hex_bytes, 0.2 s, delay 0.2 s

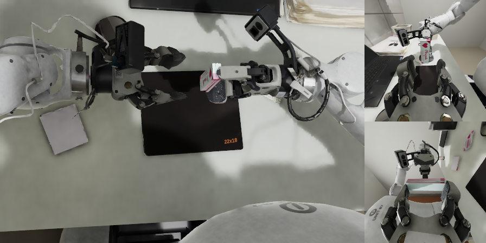R 196 666 192, -100 1 -4, 1 100 1, 86. L 137 662 191, 100 0 4, 4 0 -100, 51. Camera 873, 21 96 17, 98 -21 0

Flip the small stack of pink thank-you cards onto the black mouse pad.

8017F78007FE8047FAA067FC7FD83080080080093C
